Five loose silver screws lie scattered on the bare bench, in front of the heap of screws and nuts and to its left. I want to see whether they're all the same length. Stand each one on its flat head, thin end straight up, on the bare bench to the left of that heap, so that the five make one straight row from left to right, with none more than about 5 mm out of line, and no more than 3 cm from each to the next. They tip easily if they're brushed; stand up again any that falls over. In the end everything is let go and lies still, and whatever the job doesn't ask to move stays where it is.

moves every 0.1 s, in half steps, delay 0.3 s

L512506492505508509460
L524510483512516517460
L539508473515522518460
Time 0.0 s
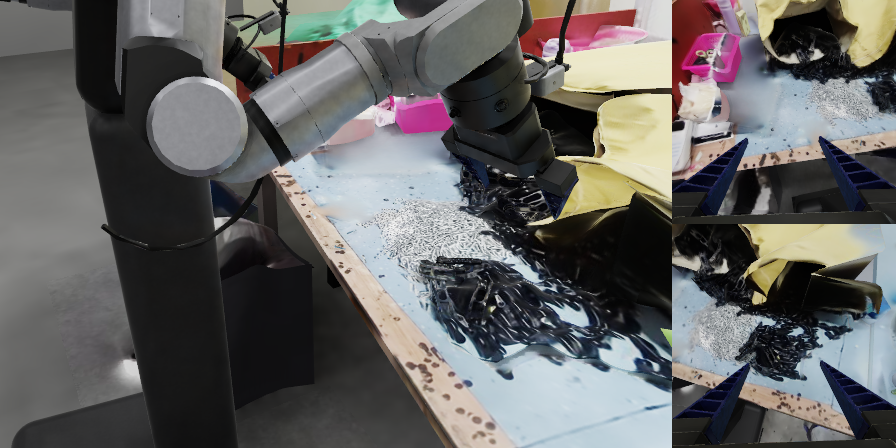C530 R558587418545581537562501422104e470548375 L481592530577560520524501403104e369526498

L541512466514524521460e540552537
L540514458514526521460e548552545
L541516454513530519476
L539522448511530519492
L536528447514530521500
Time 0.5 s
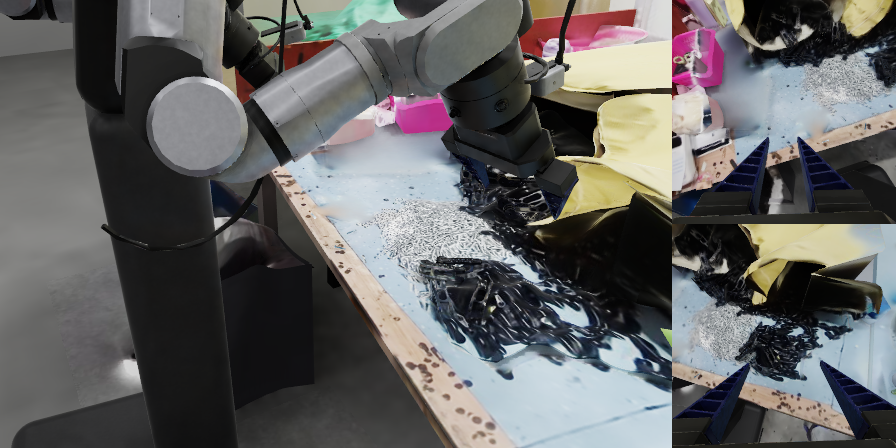C530 R558587418545581537562501422104e470548375 L487597524568571515507514401034e377535502

L536528441511530519500
L533530437509530520500e577540539
L521518463507518513500e551522542
L519518464506520511500
L521530450508526516500
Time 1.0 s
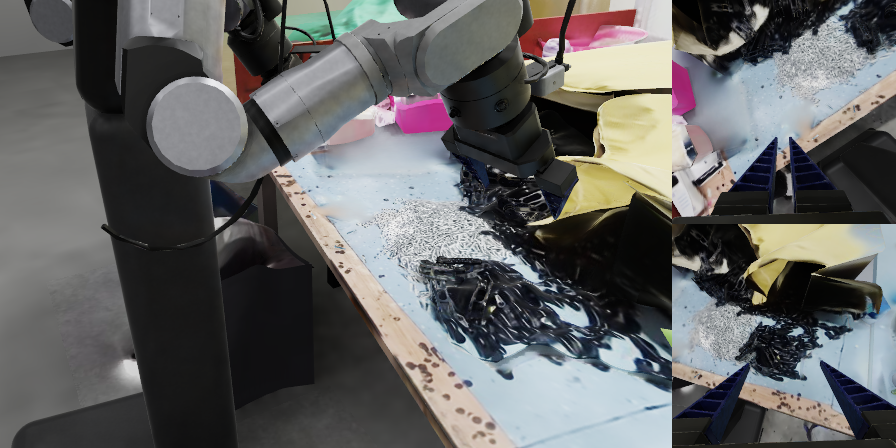C530 R558587418545581537562501422104e470548375 L496603511557582507477524405019e392547509

L520522459504520511500
L516520462503518509500e551512524
L513524459505520513500e559510528
L518522460506522511500
L511512477504512505500
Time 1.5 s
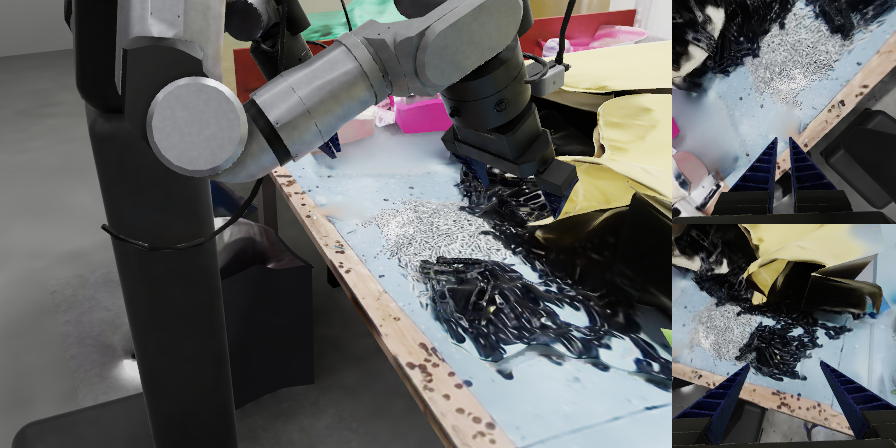C530 R558587418545581537562501422104e470548375 L501609500547588501457524413019e407552514

L506512481502510506500
L507512478502512506500e534502520
L509512478502510506500e538500525
L505510485502510506500
L504508486501508504500
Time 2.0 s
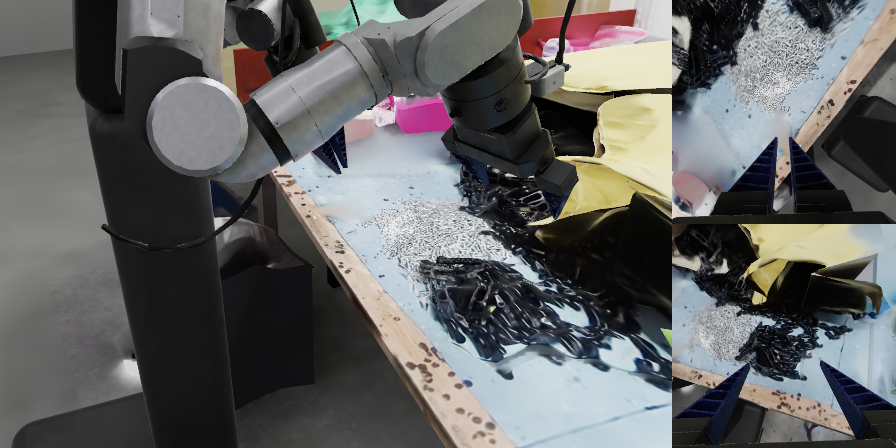C530 R558587418545581537562501422104e470548375 L503613493542591498445524420019e416554517

L503508490501506504500
L502508489501506504500e522498514
L503506490e523496517
L502506493501506502500
L502506493501506502500
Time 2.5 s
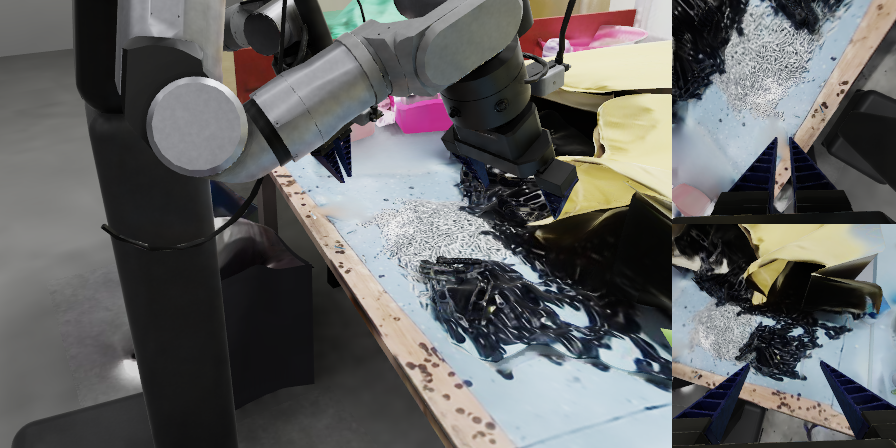C530 R558587418545581537562501422104e470548375 L505615490538592496439522424019e422554520

L501504497
hold
hold
hold
Le517494524
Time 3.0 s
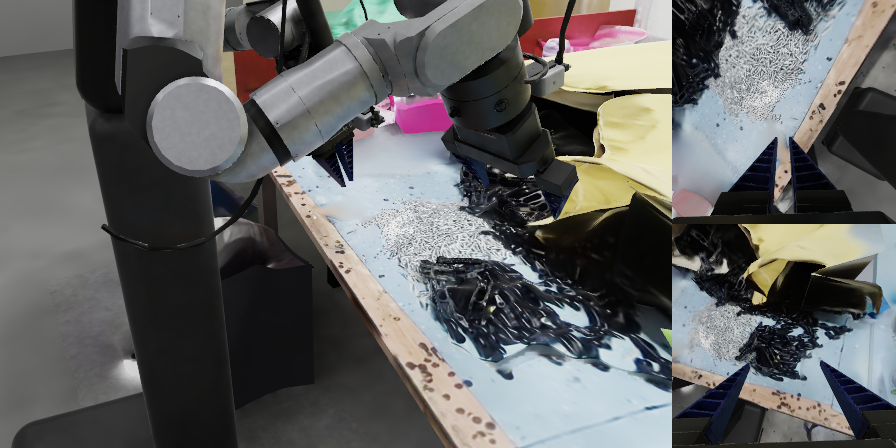C530 R558587418545581537562501422104e470548375 L505616488537593496436522426019e426553522

Le534486548
L501500504e543480557
Le547476556
L499500504e552470558
L496502506e559462560
L496502508e565456560
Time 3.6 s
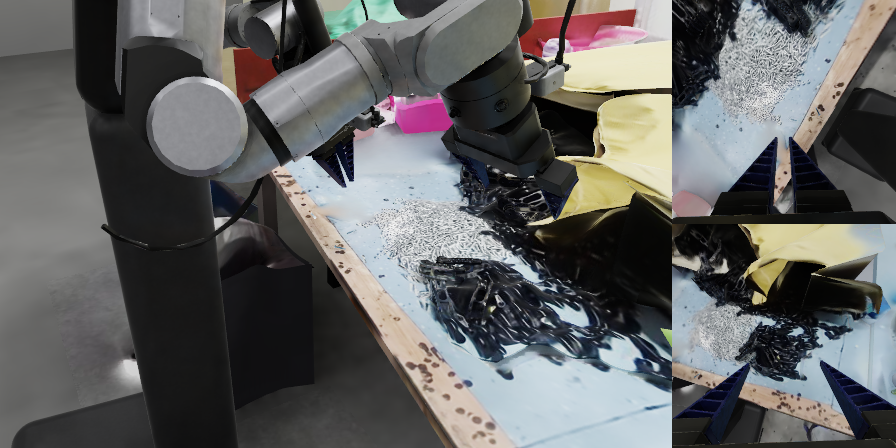C530 R558587418545581537562501422104e470548375 L505616487537593495436522426019e431551529

L496502508e569452556
L497502510e571448551
L495504510e573444546
L496504514e573440540
L496504514e573438534
